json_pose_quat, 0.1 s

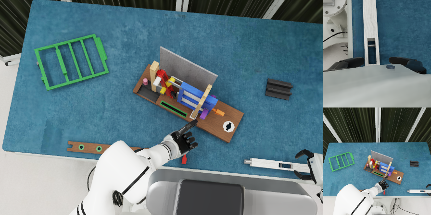R 276 -450 53, 6 54 -84, 100 -7 3, 40, tips -9 71 133, -8 132 140, -15 90 84, -33 89 79, -52 94 76. L 374 -82 136, 76 -65 1, 0 -2 -100, 25, tips -7 69 135, -5 117 141, 6 84 87, 23 85 82, 42 91 79. Camera 202 15 1118, 21 2 -98, 10 -99 0
{"right": {"position": [0.276, -0.450, 0.053], "rotation": [0.182, -0.699, -0.657, -0.215], "gripper": 0.040, "thumb": [-0.009, 0.071, 0.133], "index": [-0.008, 0.132, 0.140], "middle": [-0.015, 0.090, 0.084], "ring": [-0.033, 0.089, 0.079], "little": [-0.052, 0.094, 0.076]}, "left": {"position": [0.374, -0.082, 0.136], "rotation": [0.292, -0.301, 0.635, -0.649], "gripper": 0.025, "thumb": [-0.007, 0.069, 0.135], "index": [-0.005, 0.117, 0.141], "middle": [0.006, 0.084, 0.087], "ring": [0.023, 0.085, 0.082], "little": [0.042, 0.091, 0.079]}}

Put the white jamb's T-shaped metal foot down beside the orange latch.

{"right": {"position": [0.271, -0.450, 0.046], "rotation": [0.188, -0.691, -0.668, -0.203], "gripper": 0.046, "thumb": [-0.009, 0.072, 0.133]}, "left": {"position": [0.374, -0.083, 0.137], "gripper": 0.032}}
